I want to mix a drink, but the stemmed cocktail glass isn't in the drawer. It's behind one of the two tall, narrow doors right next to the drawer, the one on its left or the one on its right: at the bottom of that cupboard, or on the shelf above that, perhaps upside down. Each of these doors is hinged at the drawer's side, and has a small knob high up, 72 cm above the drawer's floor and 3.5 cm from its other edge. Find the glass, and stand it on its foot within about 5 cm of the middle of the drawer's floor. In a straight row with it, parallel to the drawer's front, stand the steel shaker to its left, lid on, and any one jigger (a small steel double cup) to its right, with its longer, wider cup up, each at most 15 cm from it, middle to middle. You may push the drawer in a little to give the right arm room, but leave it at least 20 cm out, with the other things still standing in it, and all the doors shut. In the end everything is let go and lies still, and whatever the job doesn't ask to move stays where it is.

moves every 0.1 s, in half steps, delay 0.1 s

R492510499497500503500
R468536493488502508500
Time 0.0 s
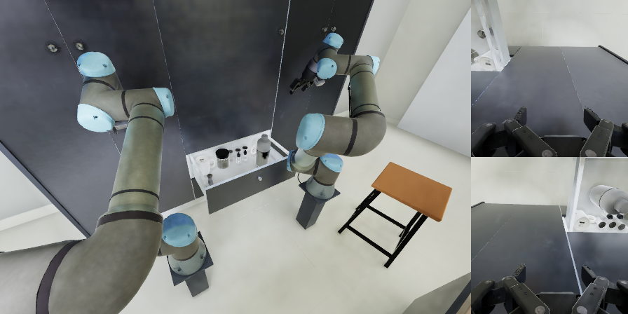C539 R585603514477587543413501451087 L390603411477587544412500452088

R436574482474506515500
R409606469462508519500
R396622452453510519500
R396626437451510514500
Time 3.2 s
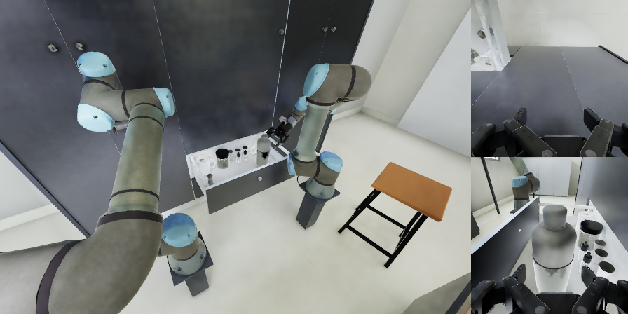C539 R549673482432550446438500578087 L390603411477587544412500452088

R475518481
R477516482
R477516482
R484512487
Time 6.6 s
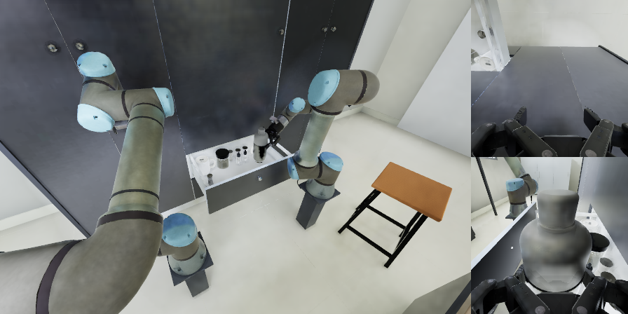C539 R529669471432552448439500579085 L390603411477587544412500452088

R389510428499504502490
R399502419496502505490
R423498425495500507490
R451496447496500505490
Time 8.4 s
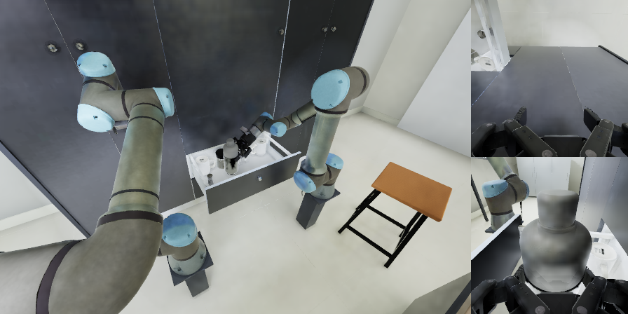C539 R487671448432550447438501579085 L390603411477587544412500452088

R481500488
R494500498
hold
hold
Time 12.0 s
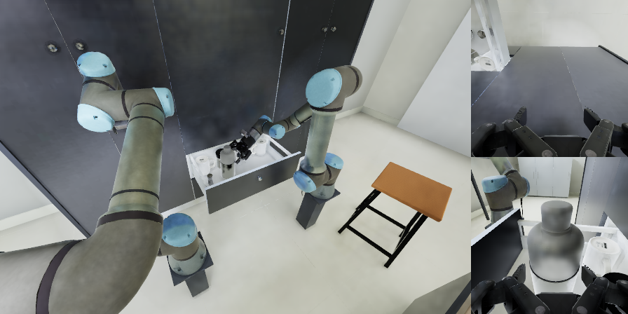C539 R491675451433550446438501578087 L390603411477587544412500452088

R515486517
R512480514502500501470
R510474513502500501470
R512466512502500501471
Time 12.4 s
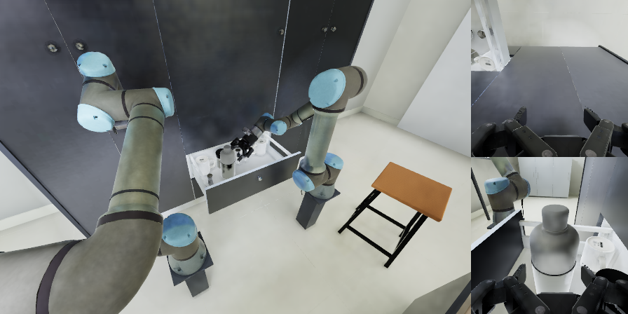C539 R494673453433550446438501578078 L390603411477587544412500452088

R512468514499500502487
R512468512
R510468513
R509470510
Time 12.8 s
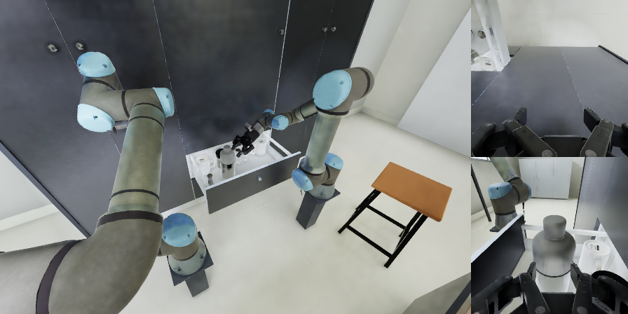C539 R496668455432550445437501578057 L390603411477587544412500452088

R505482509
R503492503
hold
hold
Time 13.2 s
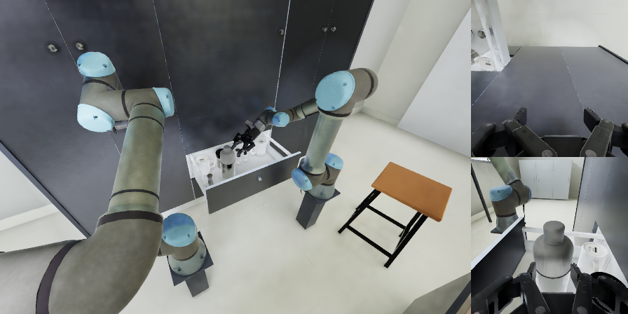C539 R497665456432550446438500578057 L390603411477587544412500452088

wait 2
L518524518494512500500
L571586558477538497500
L638660595457572495500
L687704593446592495500
L685694560448590494500
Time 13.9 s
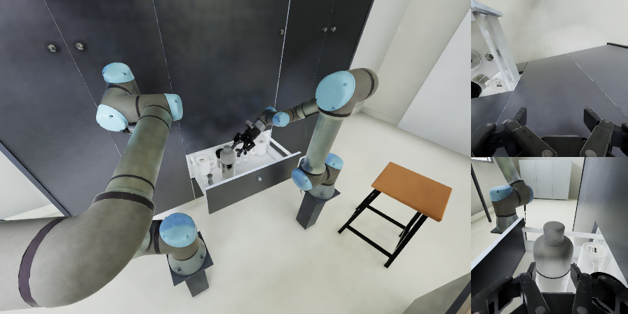C539 R497665456432550446438500578057 L411626424493595529401496488088

L636638527463566495500
L564566507482532497500
L517518501496508500500
hold
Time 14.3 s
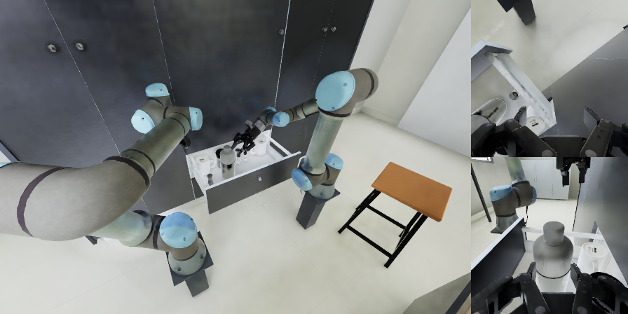C539 R497665456432550446438500578057 L428643427501599514401499517088

hold
hold
hold
L519520512497512501500
L573572539489544506500
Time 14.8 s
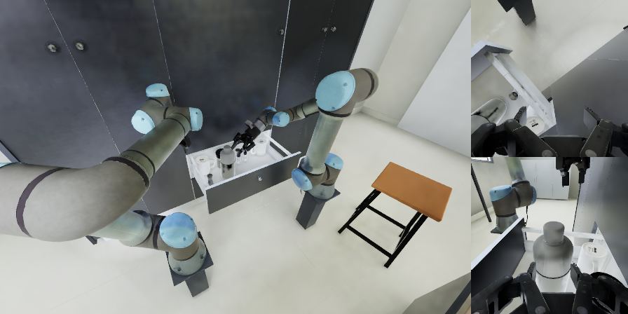C539 R497665456432550446438500578057 L428644428501599514402498518088

L638636558478580510500
L683680550470602514500
L675676523472600514500
L625628502480572511500
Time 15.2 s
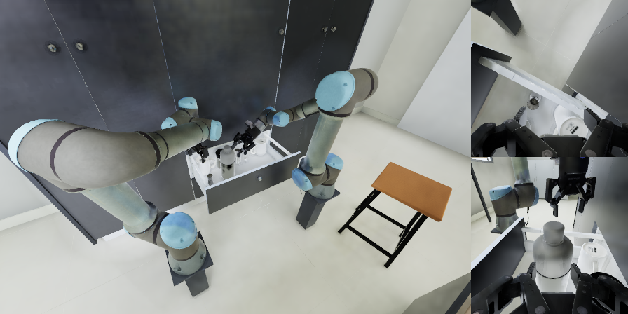C539 R497665456432550446438500578057 L452667436498600501421498562088

L558560496491534505500
L516516498497508501500
hold
hold
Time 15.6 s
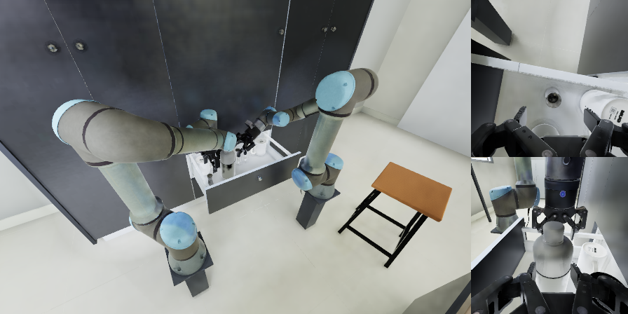C539 R497665456432550446438500578057 L464679436494600496438500578088

hold
L498512499500500500465
L496524498500500500465
L495534496500500500466
L495534496500500500482
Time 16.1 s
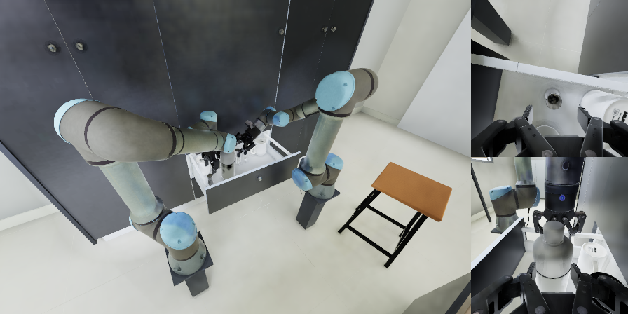C539 R497665456432550446438500578057 L464683435494600496438500578056

L497534497
L496532498
L496532498
L496524498
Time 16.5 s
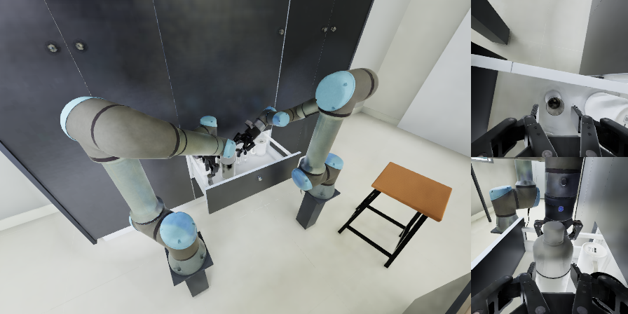C539 R497665456432550446438500578057 L463688435494600496438500578053

L496524498
L496526498
L496532498
L498524499
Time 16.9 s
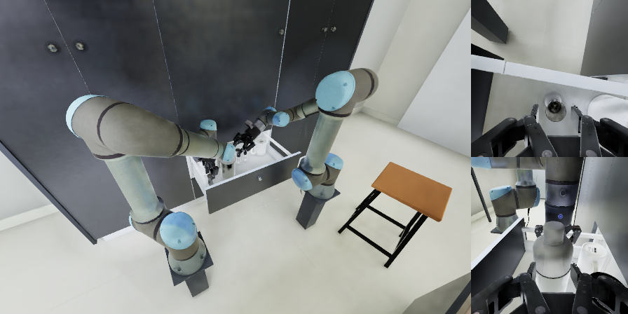C539 R497665456432550446438500578057 L463693435495600496438500578053

L498518499
L498516499
L498514499500500500460
L498508499500500500460
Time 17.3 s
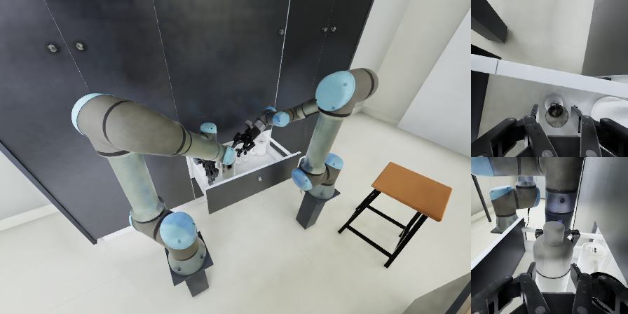C539 R497665456432550446438500578057 L463696435494600496438500578053

L500502500500500500460
L500502500500500500463
L500500500500500500467
L500500500500500500467
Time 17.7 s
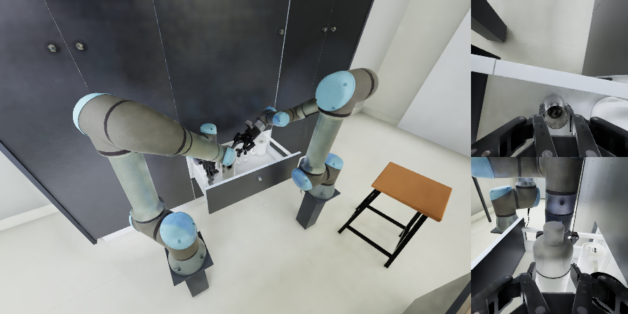C539 R497665456432550446438500578057 L463697435495600496438500578033

L498490499498500499467
L498480499
L500470500
L502466501
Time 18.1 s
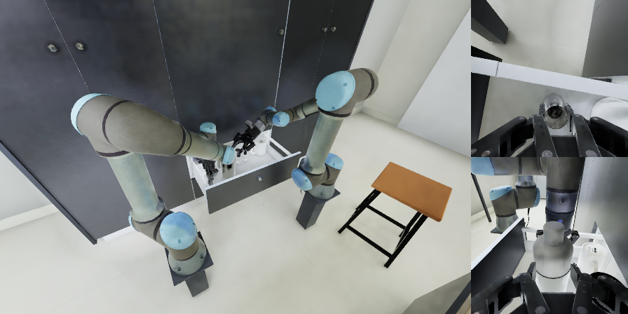C539 R497665456432550446438500578057 L462694434495600495438501578033

L501464503
L503464503
L501464503
L502464501
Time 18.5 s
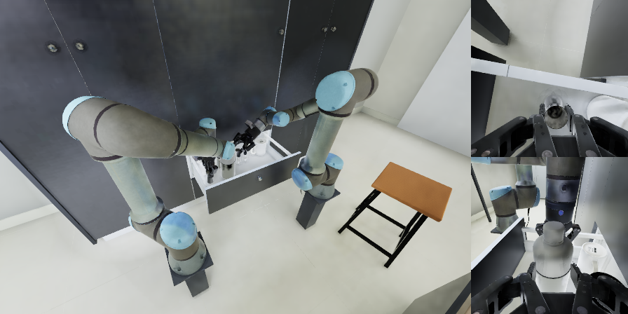C539 R497665456432550446438500578057 L462688434495600495438501578033

L501464503
L501466503
L501474503
L502486501
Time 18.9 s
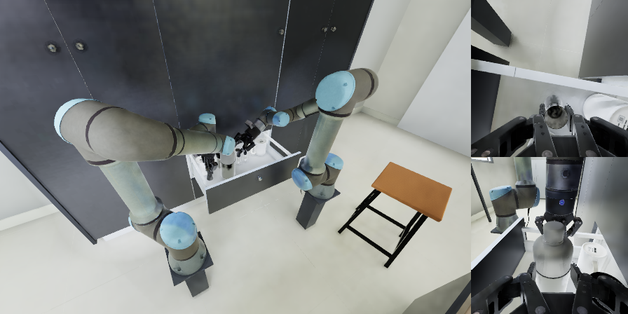C539 R497665456432550446438500578057 L462683434495600495438501578033

L502496501
hold
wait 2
L501486507507498494490
L505456519523492481490
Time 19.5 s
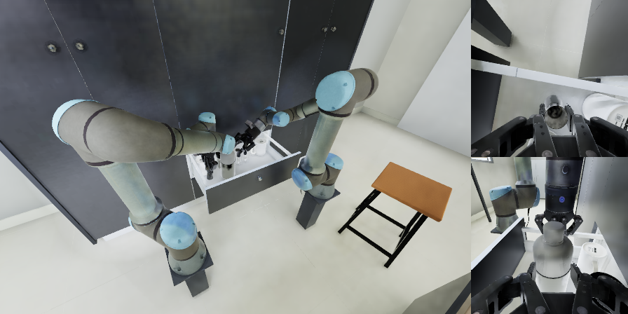C539 R497665456432550446438500578057 L463682435495600496438500578033

L506416533543488466490
L502378538559484453490
L496356531564486451490
L489362517559490457490
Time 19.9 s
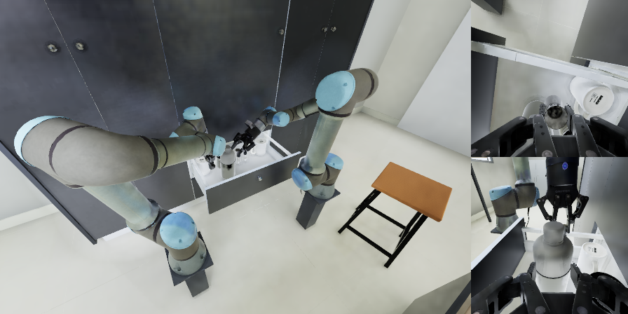C539 R497665456432550446438500578057 L463662441520594529430493571033

L489400506541494474490
L493454501520498489490
L498490499
hold
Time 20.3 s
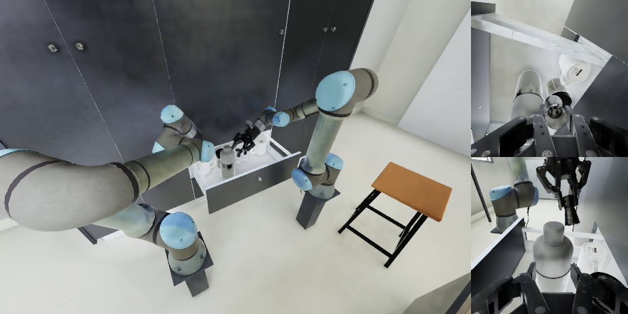C539 R497665456432550446438500578057 L462649442530584546428488568033

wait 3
L504494502503500499490
L516472502511502494490
L535438504527506487490
L550406499541510480490
L560378491549512475490
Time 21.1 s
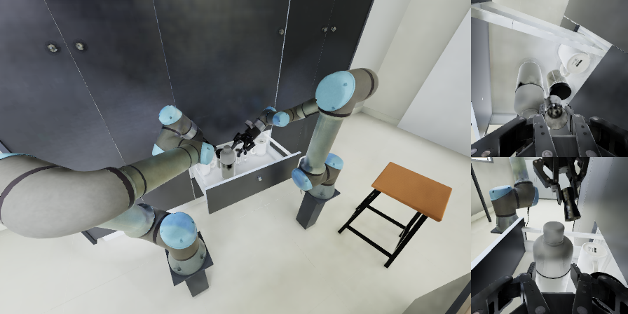C539 R497665456432550446438500578057 L467640442536574556429483568033

L563358474556514469490
L561346458560516466490
L551344439559518462490
L538350425557518463490
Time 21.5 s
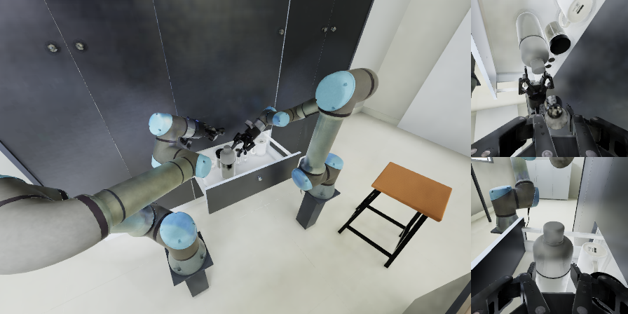C539 R497665456432550446438500578057 L477617437553546572431474567033

L524364417551518465490
L512386420543516470490
L504414432532512474490
L501448455520508484490
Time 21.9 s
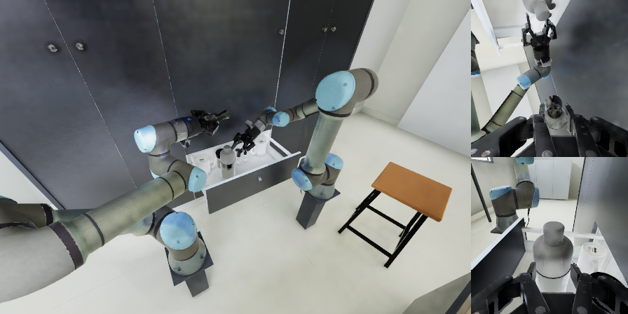C539 R497665456432550446438500578057 L481591421567507574432468566033

L500478480509504493490
L500494496
hold
hold
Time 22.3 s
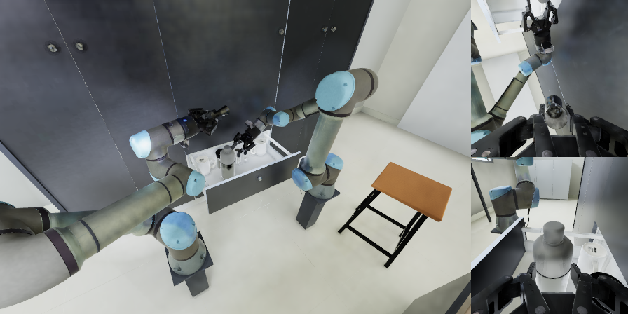C539 R497665456432550446438500578057 L481588419569502572432467565033

hold
hold
R496478498502500501500
R491420490507496505500
R488348471513492510500
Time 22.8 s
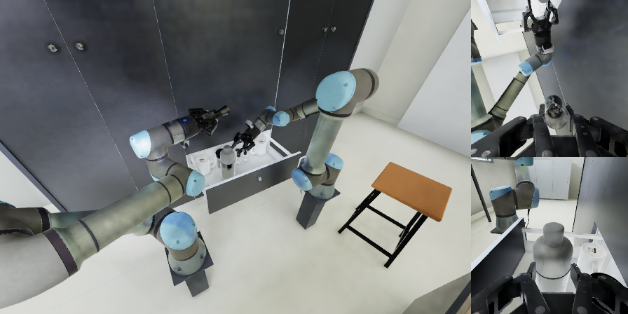C539 R496660455432550446437499578057 L481588419569502572432467565033

R494302448516490513500
R504306434515490515500
R509360443511494511500
R506432470504496506500
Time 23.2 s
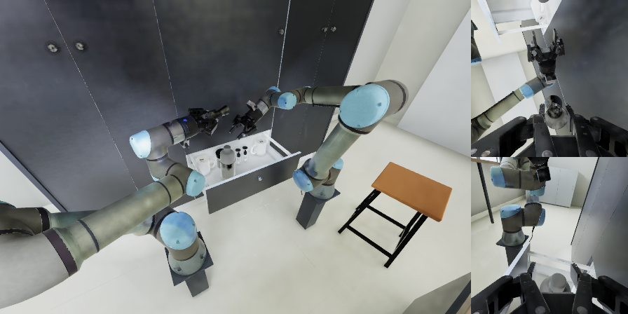C539 R496627446431549447433486573057 L481588419569502572432467565033

R502484490
hold
hold
hold
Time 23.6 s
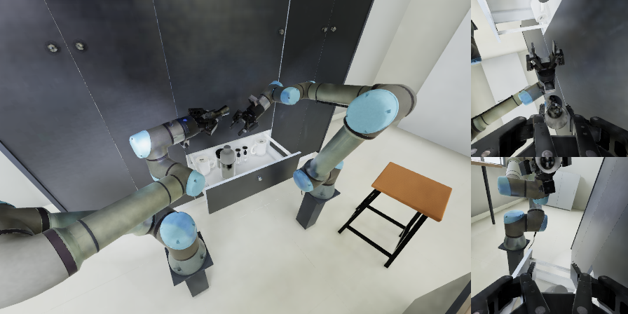C539 R497625444431549446433486573057 L481588419569502572432467565033

R498488499
R494456498498498499500
R492410492496496498500
R492372484494494498500
R496350472493494497500
R502344464493494497500
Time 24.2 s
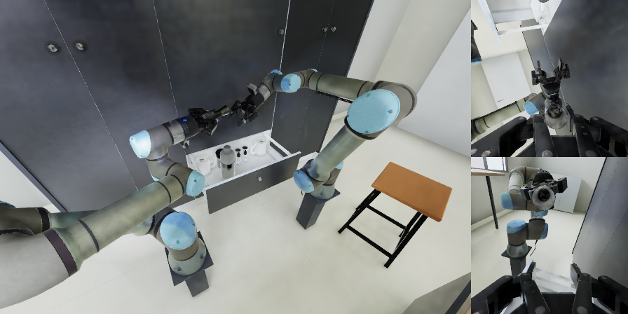C539 R495608443433548444431489572057 L481588419569502572432467565033

R509354458494494498500
R511380459494496498500
R510422470
R504464484
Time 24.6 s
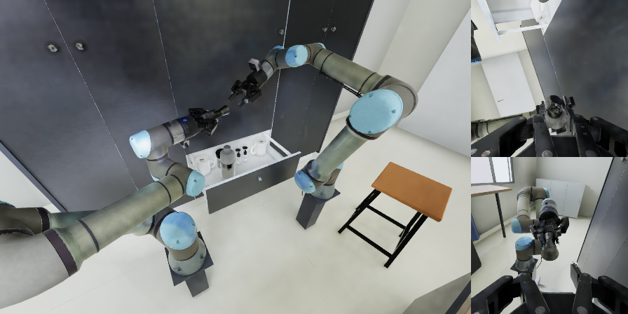C539 R497582435436547439429493570057 L481588419569502572432467565033

R502490494
hold
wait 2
R492506492
R485512485
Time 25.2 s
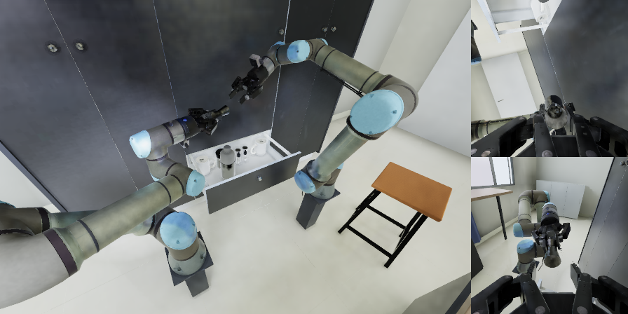C539 R497581435435547440429493570057 L481588419569502572432467565033

R478518480
R480516481
R482516482
R485514485
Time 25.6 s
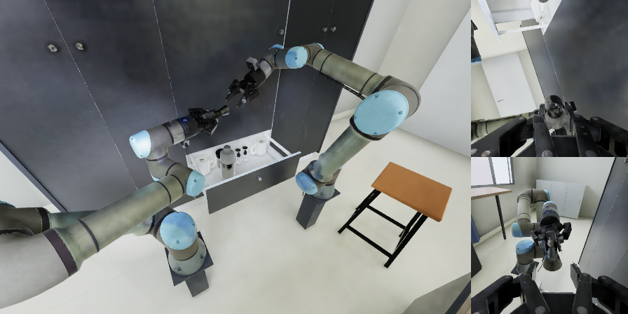C539 R493584431435547440429493570057 L481588419569502572432467565033

R486512486
R488512488
R488512488
R490508492
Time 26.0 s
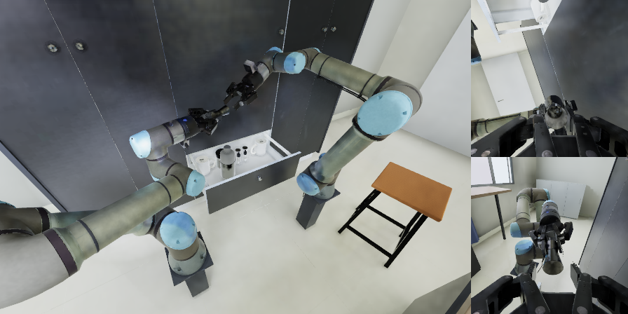C539 R491585429435547440429493570057 L481588419569502572432467565033

R492508492
R492508492
R490510492
R490508492
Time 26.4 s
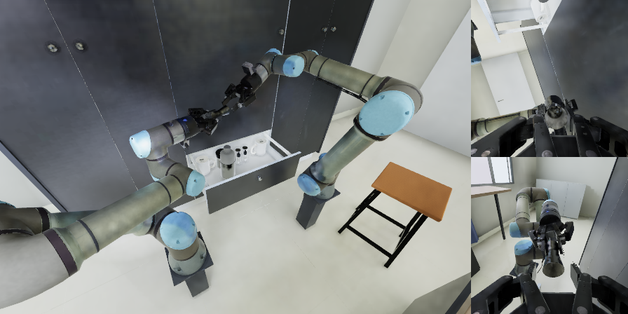C539 R489586427435547440429493570057 L481588419569502572432467565033

R492508492
R494506493
R493506495
R495506496
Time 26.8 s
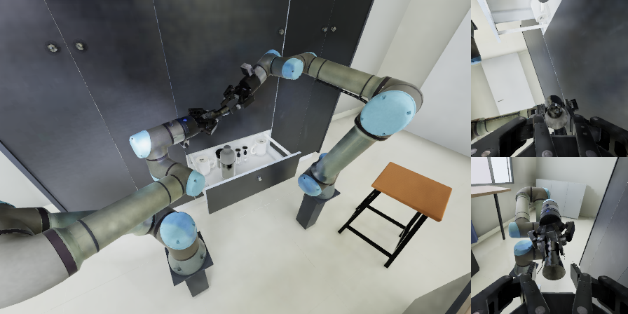C539 R488587426435547440429493570057 L481588419569502572432467565033

R495506496
R495506496
R495506496
R497506497
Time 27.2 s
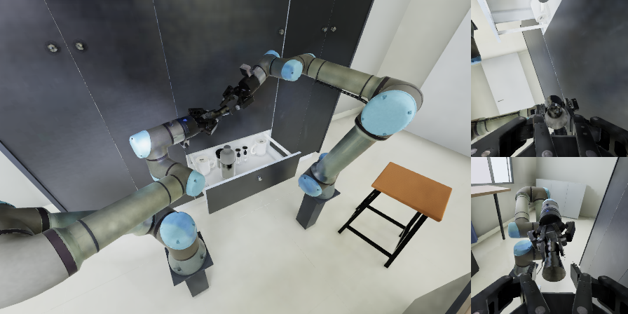C539 R487588426435547440429493570057 L481588419569502572432467565033

R497504497
R497504497
R495504496
R495506496
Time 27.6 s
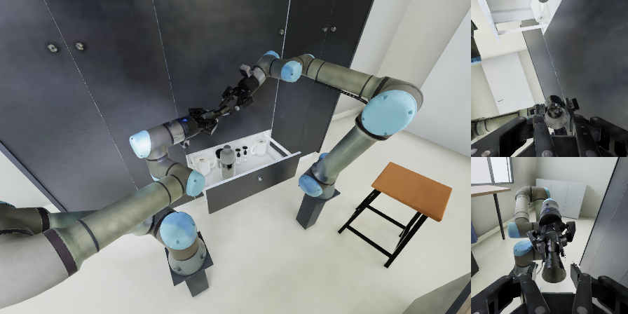C539 R487588425435547440429493570057 L481588419569502572432467565033

R495506496
R496506498
R496506498
R496504498500500500460
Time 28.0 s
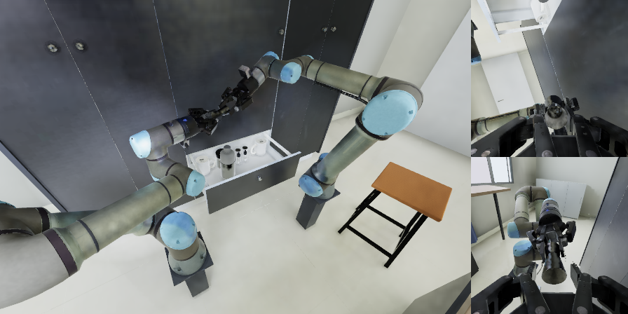C539 R486589425435547440429493570057 L481588419569502572432467565033

R497504497500500500460
R499504497500500500460
R499504497500500500460
R501504498500500500461
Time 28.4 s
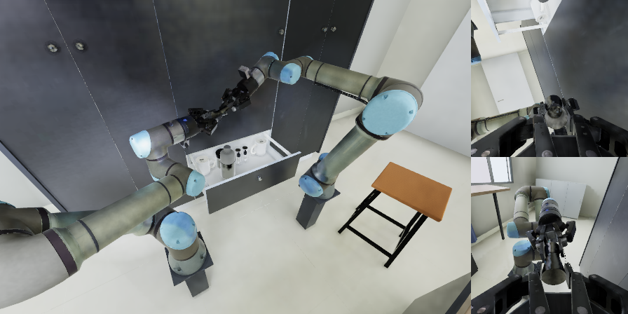C539 R486589424435547440429492570038 L481588419569502573432467565034

R501502498498500499461
R501502498498498499461
hold
hold
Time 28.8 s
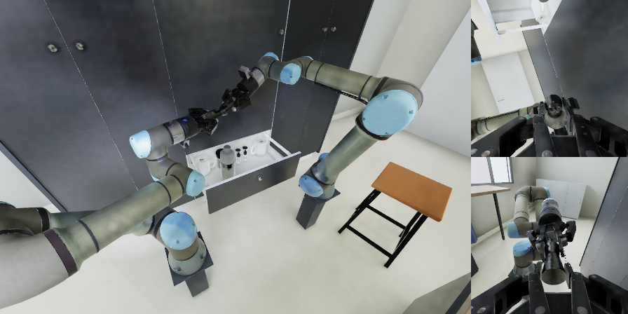C539 R486589424436546439429493570038 L481588419569502572432467566034

hold
hold
L499500502500498500514
L499500502500498500511
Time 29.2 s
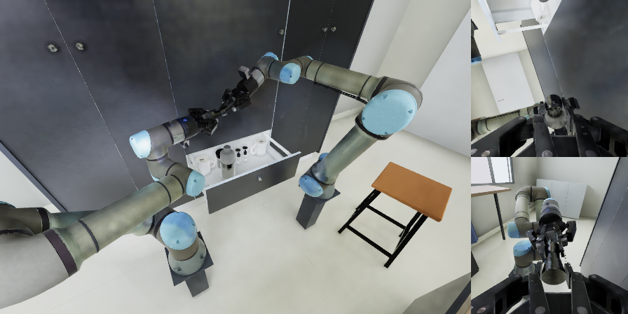C539 R486589424436546439429493570038 L481588419569502572432467565034

L499502502500498500511
L500504500500500500507
hold
hold
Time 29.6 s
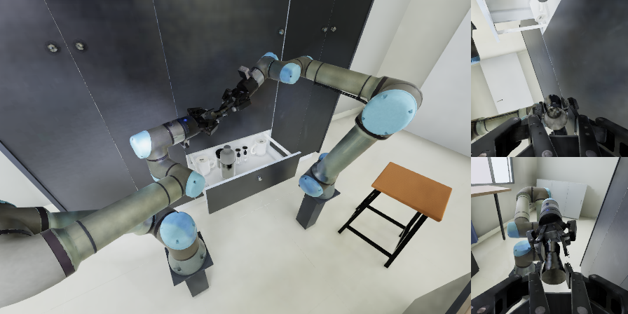C539 R486589424436546439429493570038 L481588419568501573431467565045

hold
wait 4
L491500490
L484500482
L476498475
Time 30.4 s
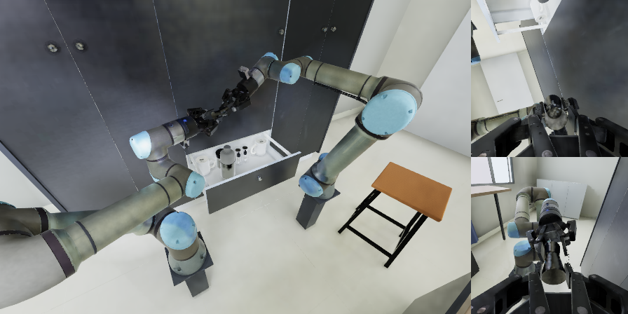C539 R486589424436546439429493570038 L480588417568501573431467565045

L477498477
L479498478
L481500479
L482500480
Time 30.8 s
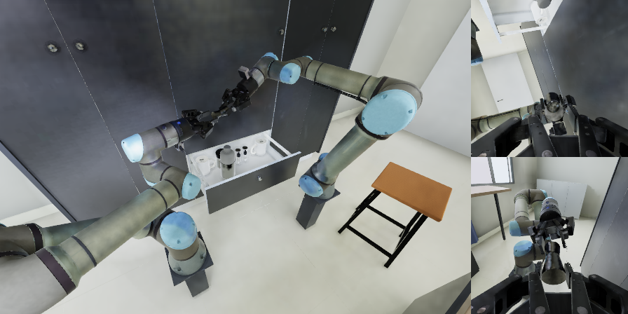C539 R486589424436546439429493570038 L476588414568501573431467565045

L484500482
L486498486
L486498486
L489498489
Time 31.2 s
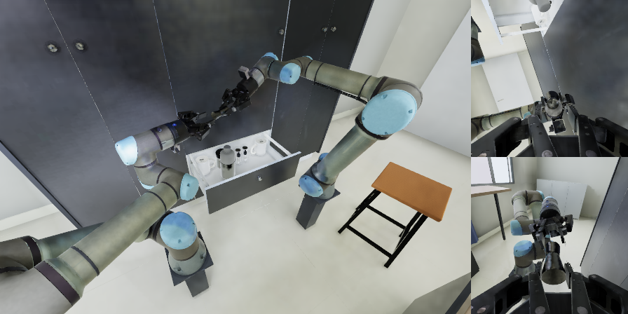C539 R486589424436546439429493570038 L474588411568501573431467565045

L488492486500500500491
L485486485500500500491
L482478480500500500491
L481476479
